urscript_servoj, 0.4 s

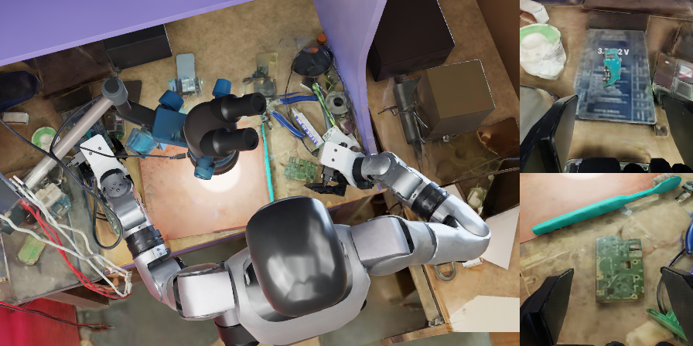R joints 2 -58 19 -23 30 23 30, 207 -116 41, 38 66 -65, 86 -50 -1, 65. L joints -22 22 15 11 -15 37 3, 371 294 33, 83 22 -51, 24 -97 -4, 63. Camera -104 81 1288, 26 -7 -96, -27 -96 0
servoj([0.0345, -1.0050, 0.3369, -0.4045, 0.5241, 0.4051, 0.5255]) # right
rq_move(50) # right
servoj([-0.3861, 0.3794, 0.2681, 0.1882, -0.2662, 0.6432, 0.0540]) # left
rq_move(58) # left

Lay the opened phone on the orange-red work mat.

rq_move(52) # right
servoj([-0.0943, 0.3144, 0.2426, -0.1753, -0.2546, 0.6230, 0.1090]) # left
rq_move(0) # left
